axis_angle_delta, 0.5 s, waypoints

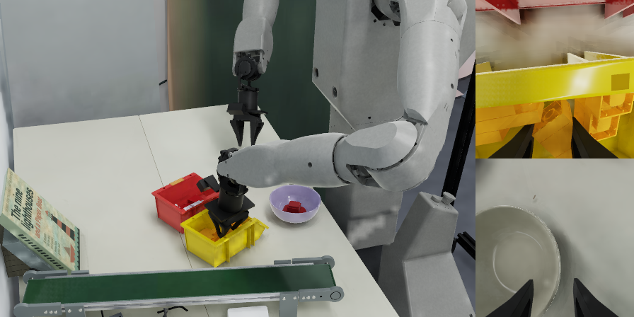R 293 -164 72, 18 50 -84, 80 -57 -17, 34. L 447 170 33, 8 -18 -98, -92 -40 0, 30. Camera 797 1475 1054, -24 -82 -52, -96 28 0

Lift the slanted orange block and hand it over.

right position: -0.4 -1.1 2.9; rotation: 1.00 0.02 0.03 2.8; gripper: 3.6
left position: -0.3 0.0 2.9; rotation: -1.00 0.04 -0.05 1.3; gripper: 0.0
